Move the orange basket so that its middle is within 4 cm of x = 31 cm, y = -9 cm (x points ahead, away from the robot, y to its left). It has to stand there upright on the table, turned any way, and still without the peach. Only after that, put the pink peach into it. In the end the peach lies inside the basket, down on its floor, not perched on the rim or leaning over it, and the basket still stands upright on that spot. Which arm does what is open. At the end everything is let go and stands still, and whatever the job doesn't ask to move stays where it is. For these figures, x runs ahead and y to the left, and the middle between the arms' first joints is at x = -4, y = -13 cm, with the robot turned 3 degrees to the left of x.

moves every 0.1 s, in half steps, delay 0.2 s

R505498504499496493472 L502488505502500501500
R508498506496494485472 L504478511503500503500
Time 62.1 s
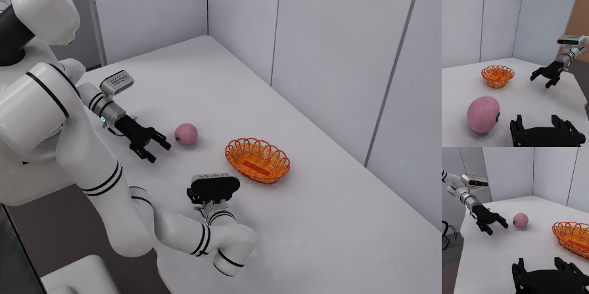C545 R493743456483546587599505517063e465674380 L464746486578534447450482415062e389678495

R514496513493490477482 L507472510509500510500
R515498515491488472500 L505472509514500517500
R519496517490488467500 L510470517518496514500
R517496516490488467500 L505476528517494516500
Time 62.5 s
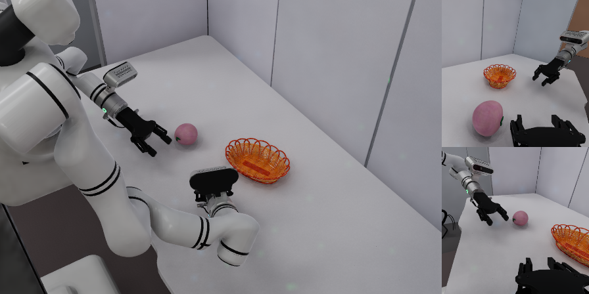C545 R496742457484551584597493522036e464675380 L465741488575541448450483415062e387680490

R517496516491486470500e493502486 L509482528518496519500
R517496516491486470500e500500480 L509484528519498517500
R526494509490490467500 L510488531519498517500e488496523
R526494511490488467500 L512492532518498519500e488494536
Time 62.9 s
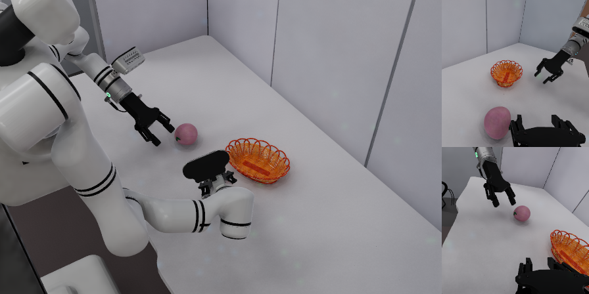C545 R499741461489560579590473533035e461675380 L467736493570556456455487412062e380680486

R520494515490486469500 L510498542520498520500
R521494516490486467500e508496482 L512500542520500520500
R521492518492488468500e513494475 L515502535519500517500
R527494508491490470500 L512506532517500516500e507488549
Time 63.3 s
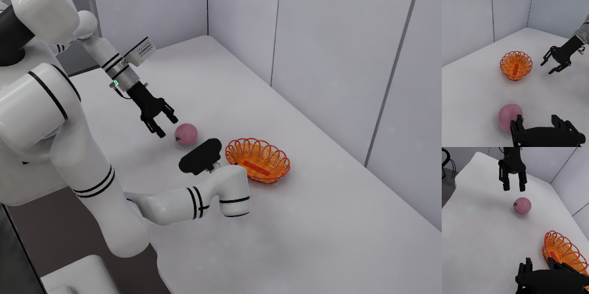C545 R503740464496567574579456544035e460676379 L469735499562570465459491409062e380679492

R520496504494494480500 L507504518510500511500e494486550
R512498507496494485500 L506502527512500507500
R509498508496494485500e519492482 L507506525511500509500
R509496510496492485500e523490477 L508504517509500508500
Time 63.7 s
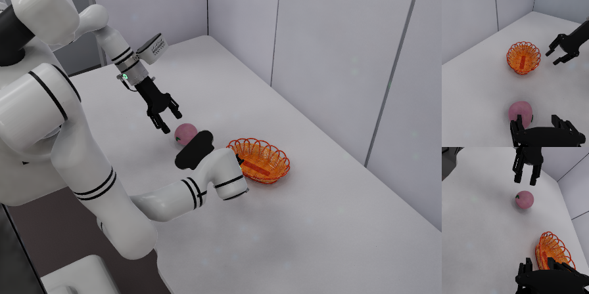C545 R507739466504571570567446551035e462675376 L471736504554579472460495408062e382678499

R517494501496494485500 L503506512508500508500e503488532
R514494502498498490500 L503504508505502504500e495486535
R507496505500496491500 L504502517507500505500
R507498505498496490500e517490486 L502504514506498507500
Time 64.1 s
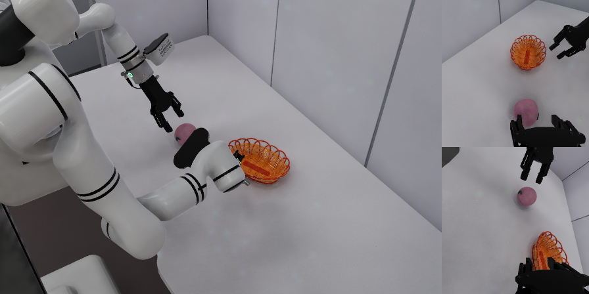C545 R509739467507573568560442555035e465674374 L472737507550583476460498408062e384676504

R507498505498496490500e522488484 L505504509507502505500
R514494502498496490500 L503506508505500504500
R508496501498498495500 L500504504e501492518
Le496492518
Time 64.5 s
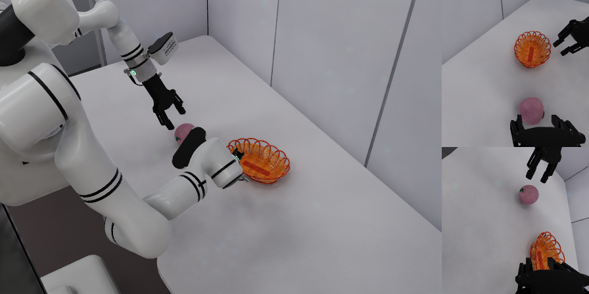C545 R509739468509573568555439558035e467673372 L473738509547586480461500408062e385675507

L500500504
hold
hold
hold
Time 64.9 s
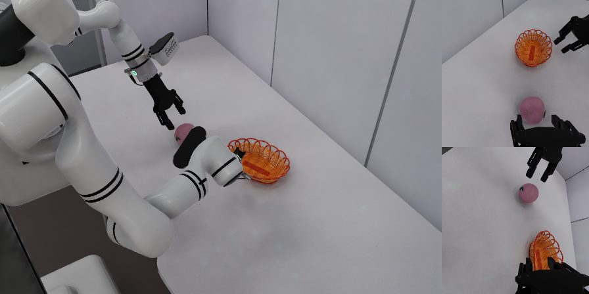C545 R510738468511573567553439558035e468672373 L473738510546586480461500408062e385674509

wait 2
R506512507
R512522512
R513526519
R513524521
R510522517e521490511
R505514513e521490503
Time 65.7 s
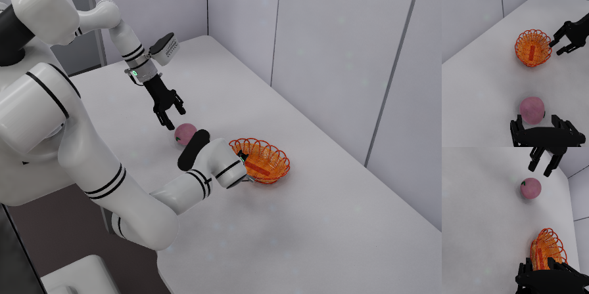C545 R513743470511574567552439559035e469672375 L473738510546586480461500408062e385674509

R510510507
R511510505
R506510507
R505508509
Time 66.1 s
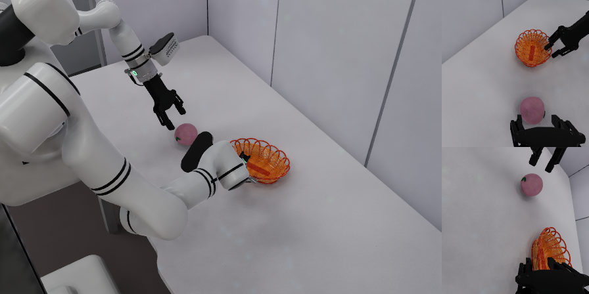C545 R514746472510574567553439559035e473670377 L473738510546586480461500408062e385674509

R503506508
R503506508e513492501
R503508508e514492502
R510506502
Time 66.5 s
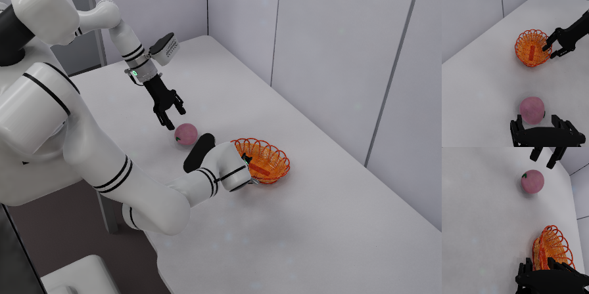C545 R515748473510574567553439559035e473670379 L473738510546586480461500408062e385674509

R506502501
hold
hold
hold
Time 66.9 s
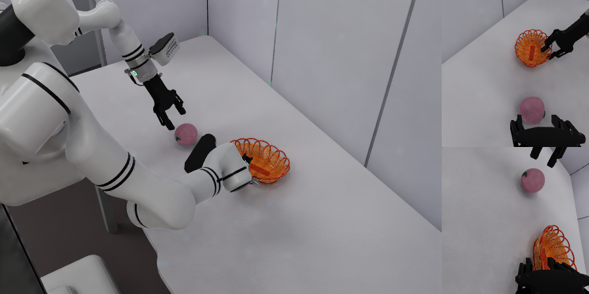C545 R515749474510574567553439559035e475669380 L473738510546586480461500408062e385674509

R502500501500502500465
R500500500500500500465
R499500502501500498478
R498502499500500500495
hold
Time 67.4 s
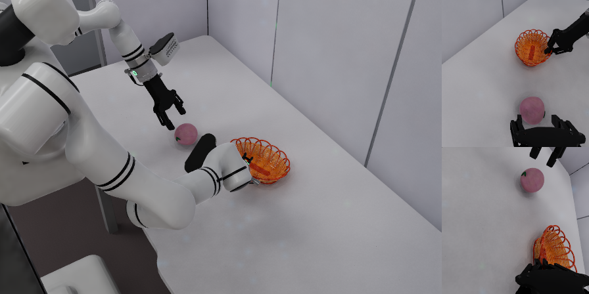C545 R516749474511573567553438559006e475669380 L473738510546586480461500408062e385674509

hold
R492476499
R486450496
R495462496
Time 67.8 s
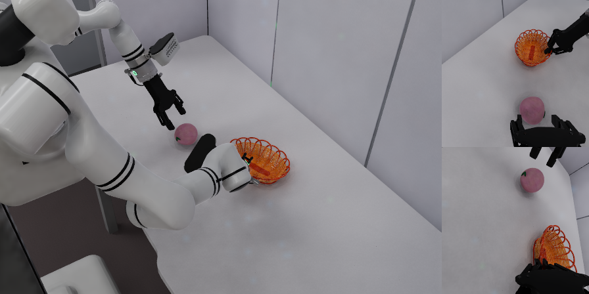C545 R515748474511573567553439558006e475669379 L473738510546586480461500408062e385674509

R504490491
R502502495
hold
hold
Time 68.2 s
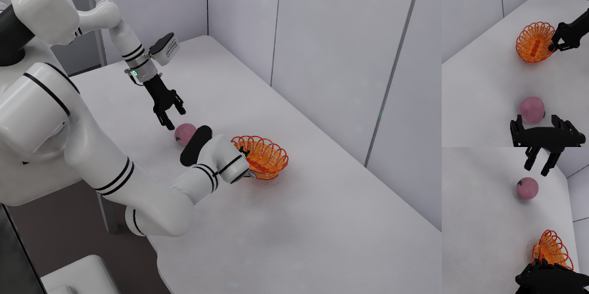C545 R513743474510573567553439559005e475669376 L473738510546586480461500408062e385674509

hold
hold
hold
hold
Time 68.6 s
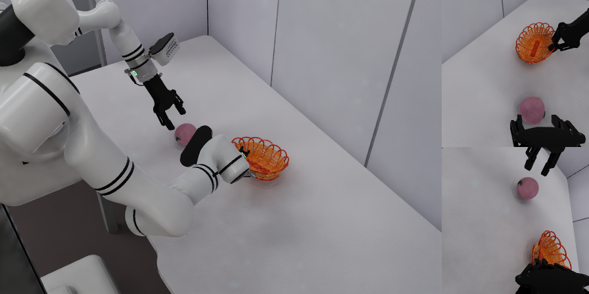C545 R513743474510573567553439559005e475669375 L473738510546586480461500408062e385674509

hold
R479500497502500501496
R455498493505500502496
R433502493507500505496
R428502490507500505496
R432500492507500503496
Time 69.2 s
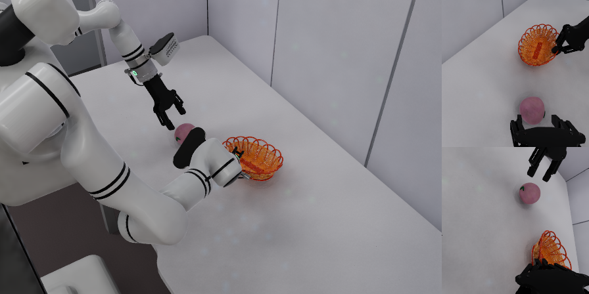C545 R508742473510572569553438558005e471670372 L473738510546586480461500408062e385674509

R433500493507502503496
R430500491509502504496e457506464
R433500493509500504496e465500465
R446504489505500502496
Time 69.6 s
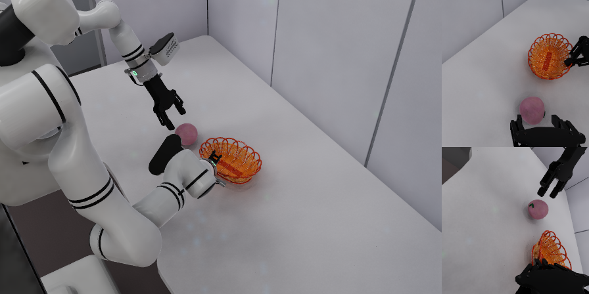C545 R494742471508568572554436554005e461673366 L473738510546586480461500408062e385674509

R451504492505502502496
R452504494505500502496
R462504497
R472502499504502502496
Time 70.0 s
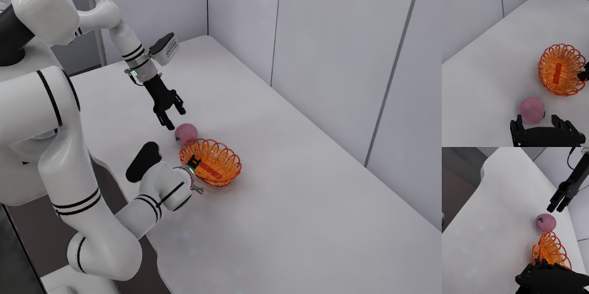C545 R482743469507565575555435552005e454674361 L473738510546586480461500408062e385674509

R480506500e503496488
R485510500e513494490
R495512498
R496510498
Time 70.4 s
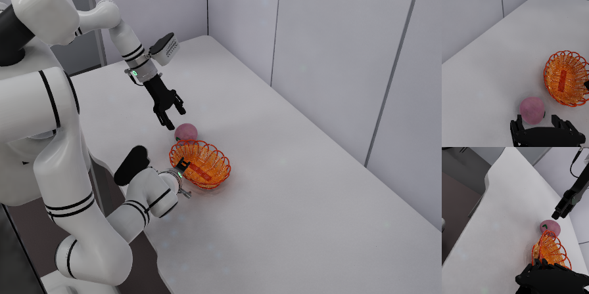C545 R476744469507564577557434550005e451674359 L473738510546586480461500408062e385674509

R493508501
R490506502
R490506502
R491508500
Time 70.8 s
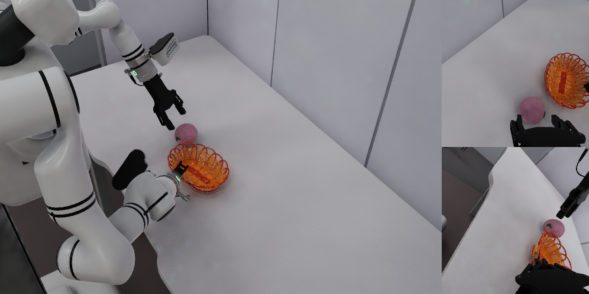C545 R475746468507564576556434550005e451673358 L473738510546586480461500408062e385674509

R493504501e510498498
R497500503e510498498
R501502498
hold
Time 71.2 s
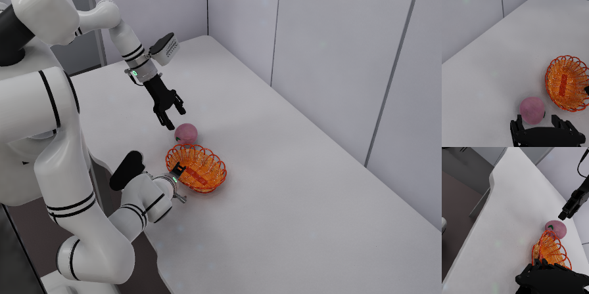C545 R474747469507564577557434549005e451673358 L473738510546586480461500408062e385674509

hold
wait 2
R500500500500500500530 L504506500
R500500500500500500530 L508514497
R500500500500500500523 L514520493
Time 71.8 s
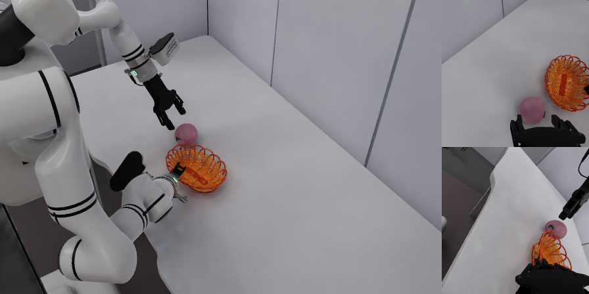C545 R474747469507564577556434550008e452673358 L473738510546586481461500408062e385674509

R500500500500500500506 L517524490
R497484481 L517524492e508496508
R495468461 L515520491e506494511
R500458450e491474446 L508512501
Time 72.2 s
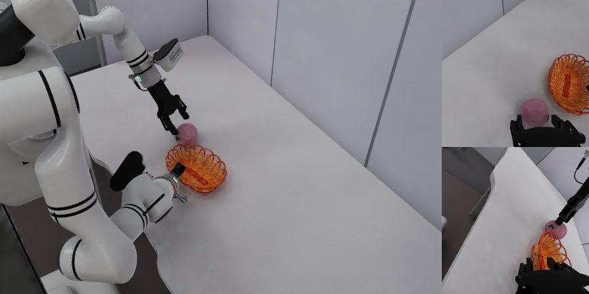C545 R474748469507564577556434550034e452673358 L475742509546587481461500408062e387674508

R504460451 L506508501
R505464459 L503506497
R503472464 L504504495
R502480477 L503504497e499494513
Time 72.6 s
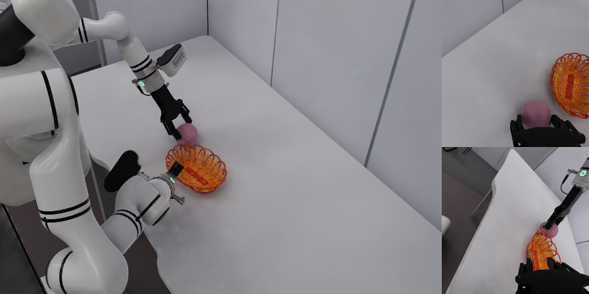C545 R473738460507563577556434549034e451669349 L477745508546586481461500408062e388673509

R503482484 L503504499e497492516
R503480488 L502502505
R504482491 L501502503
R503488493
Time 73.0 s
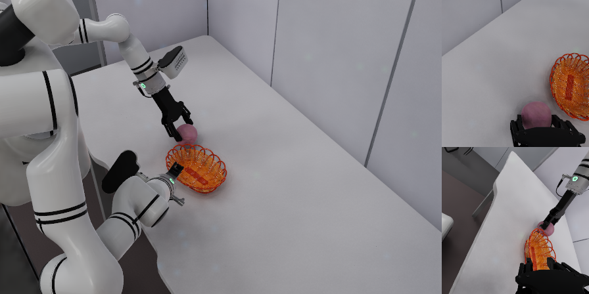C545 R474734456507564577556434550034e450666344 L478746507546586480461500408062e388673511

R503490493
R502488495 L500502500
R502488495 L502502501
R502490495 Le499494513
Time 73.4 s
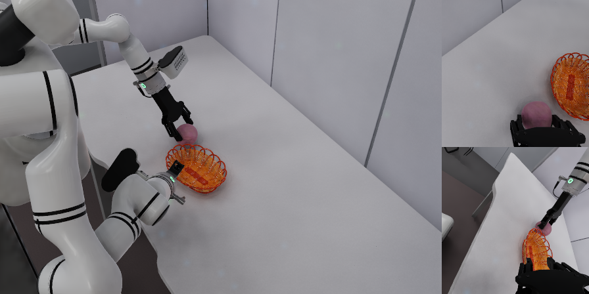C545 R474731455507564577556434550034e450664343 L478747508546586481461500408062e388673511

R501492494 L503500499e499492513
R502494496 L500500504
hold
hold
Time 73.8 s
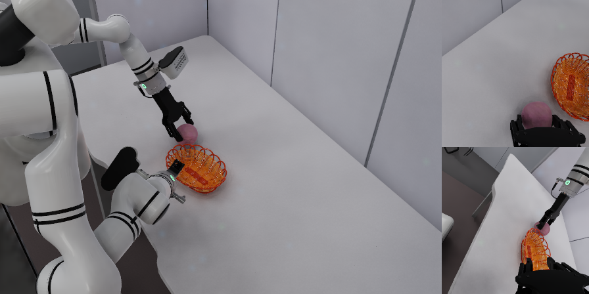C545 R475730454507564577556434550034e450664342 L478747508546586481461500408062e388672512

hold
hold
hold
hold
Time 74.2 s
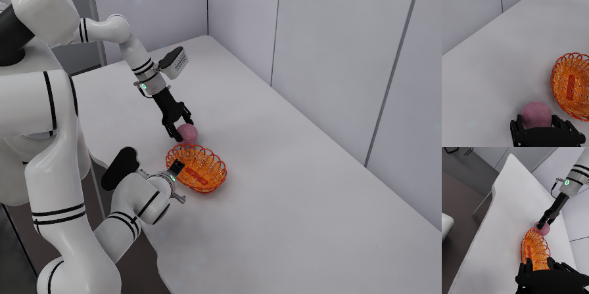C545 R475729454507564577556434550034e450663341 L478747507546586480461500408062e388672512

hold
L500500500500500500460
L500500500500500500460
L500500500500500500460
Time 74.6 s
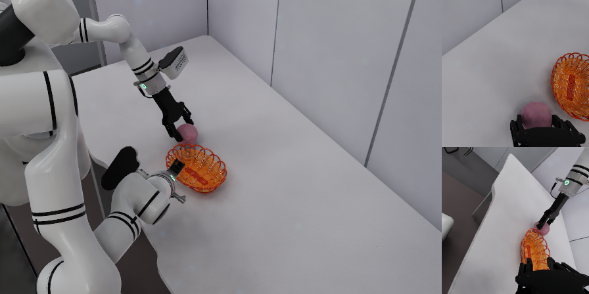C545 R475729454507564577556434550034e450663341 L478747508546586480461500408056e388672512

L500500500500500500460
L500500500500500500460
L500500500500500500460
L501468498
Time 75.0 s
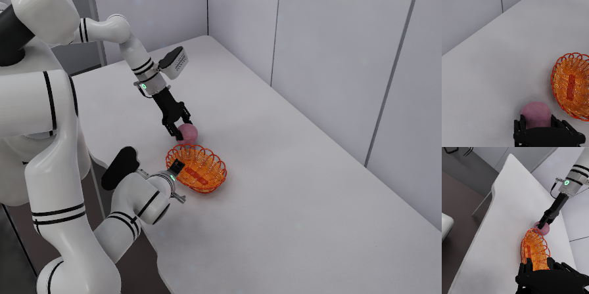C545 R475729454507564577556434550034e450663341 L478747508546586480461500408050e388672512

L501434494
L506418492
L503424488
L501456494
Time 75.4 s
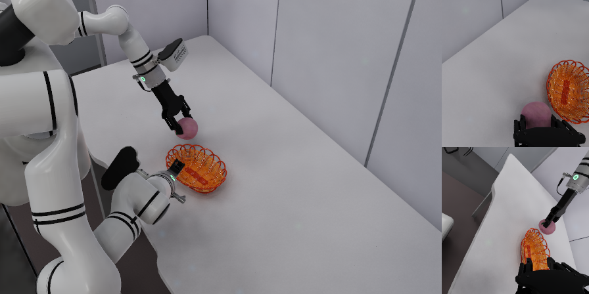C545 R475729454507564577556434550034e450663341 L479738506547586480462499408050e388671514

L500486500
L497500503
hold
hold
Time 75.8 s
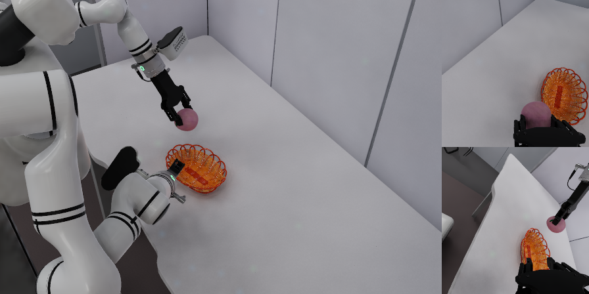C545 R475729454507564577556434550034e450663341 L479731505546586480461500408050e389669516

L504500480
L509500460
L514500434
L516500428
L516498435
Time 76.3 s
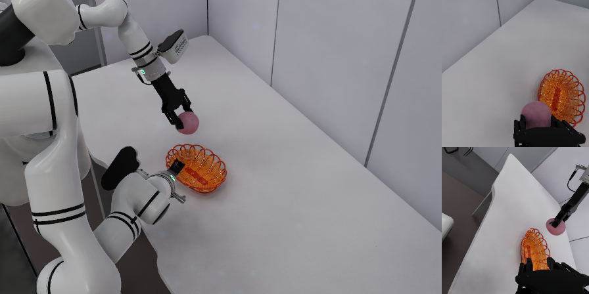C545 R475729454507564577556434550034e450663341 L480731500546587481462500408050e390670514

L517504437
L516510433
L515510437e516502489
L514520449e509498500
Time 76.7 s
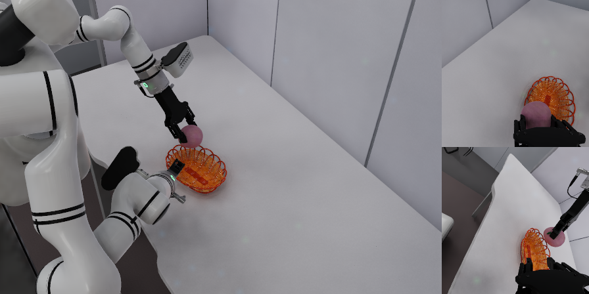C545 R475729454507564577556434550034e450663341 L483732488546587481462500408049e393673509

L511530470
L507532475
L508524473
L504516480e507492514
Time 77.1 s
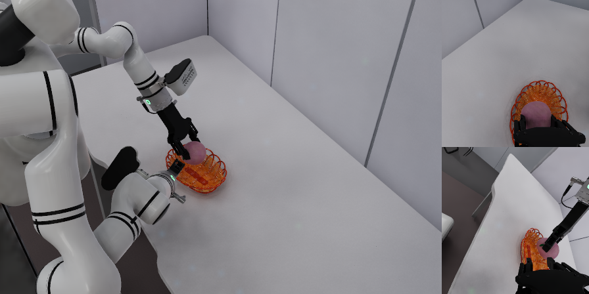C545 R475729454507564577556434550034e450663341 L485737479546587481461500408049e396674507

L503516488e507488525
L505516504
L501516503
L502512496
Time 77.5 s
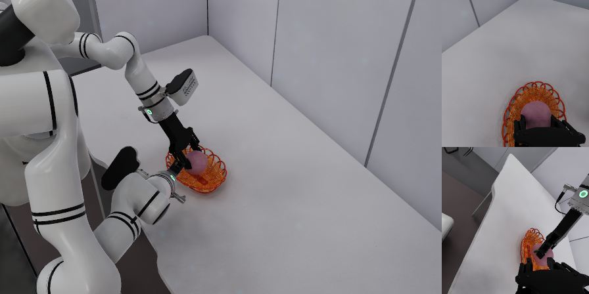C545 R475729454507564577556434550034e450663341 L486741475546586480461500408049e397673507

L500512496e504492515
L500512496e505490519
L503508503
L502508501
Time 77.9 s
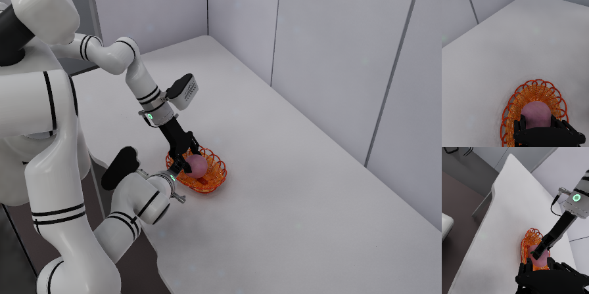C545 R475729454507564577556434550034e450663341 L486744474546586480461500408049e397672508

L501504498
Le501496507
hold
hold
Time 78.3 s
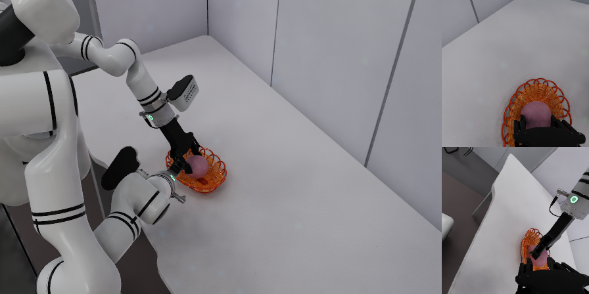C545 R475729454507564577556434550034e450663341 L486745475546587481461500408049e397672509

hold
L501500498500500500514
L501502498500500500514
L500502500500500500512
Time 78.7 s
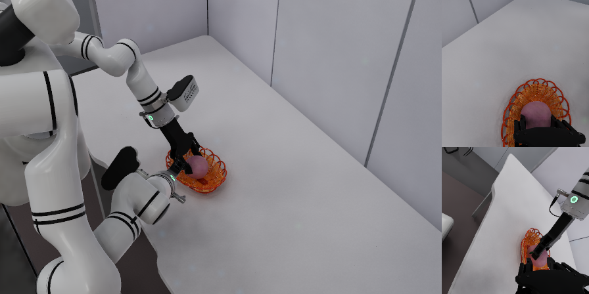C545 R475729454507564577556434550034e450663341 L486745475546586481461500408050e398671510

L500500500
hold
hold
hold
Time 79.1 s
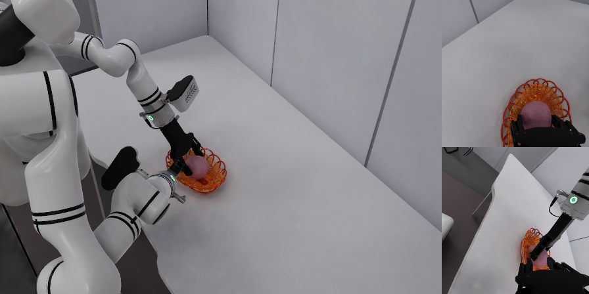C545 R475729454507564577556434550034e450663341 L486745475546586481461500408061e398671510

L492484503
L484468506
L475448513
L469436517
L476444516
L480458515
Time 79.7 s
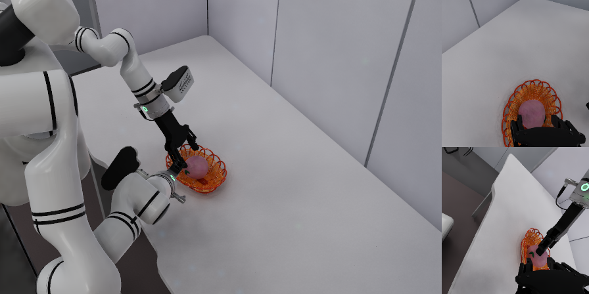C545 R475729454507564577556434550034e450663341 L483736475547586480461500408061e396670513

L490478509
L496494505
hold
hold
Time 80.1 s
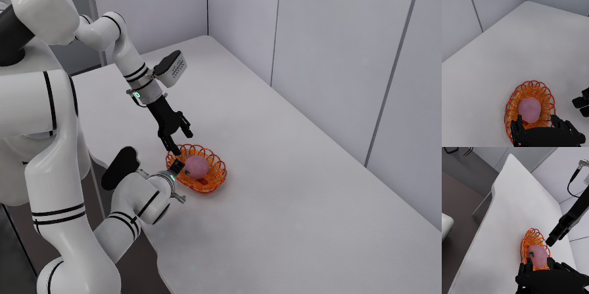C545 R475729454507564577556434550034e450663341 L480729477547586480461500408061e395668516

hold
hold
hold
hold
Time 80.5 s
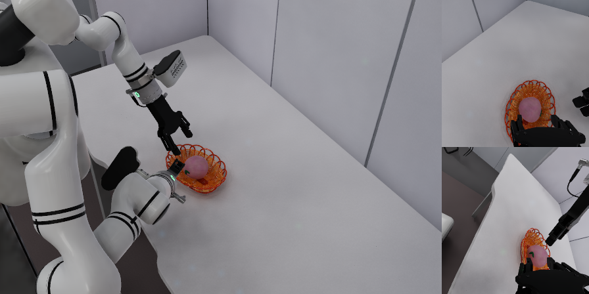C545 R475729454507564577556434550034e450663341 L479729477546586481461500408061e394668516

hold
hold
hold
hold
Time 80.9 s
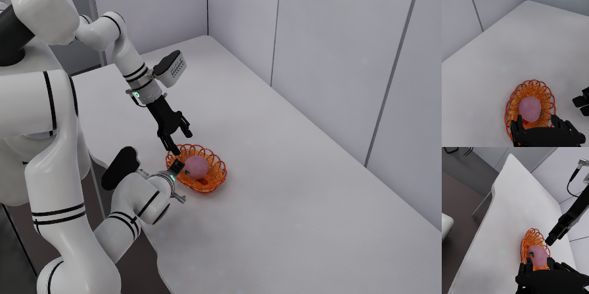C545 R475729454507564577556434550034e450663341 L479729477546586481461500408061e394668516

hold
hold
hold
hold
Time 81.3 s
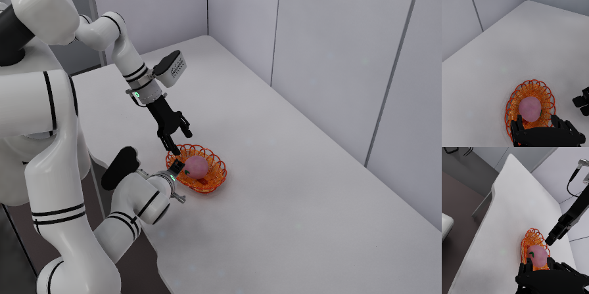C545 R475729454507564577556434550034e450663341 L479729477546586481461500408061e394668516

done
